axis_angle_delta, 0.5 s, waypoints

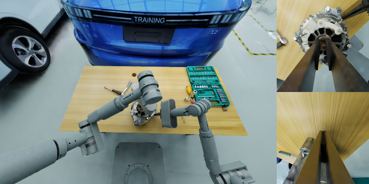R 463 -125 39, 15 35 -92, -99 3 -15, 0. L 481 -20 159, 0 0 -100, -81 -58 0, 14. Base. Head 0 63. Camera 305 0 710, 45 1 -89, 1 -100 0

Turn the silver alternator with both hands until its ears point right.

right position: 2.4 -0.2 0.0; rotation: 0.05 -0.13 0.99 10.8
left position: 0.0 0.0 0.0; rotation: 0.01 0.00 1.00 12.4; gripper: 1.0
base: 0.0 0.0 0.0
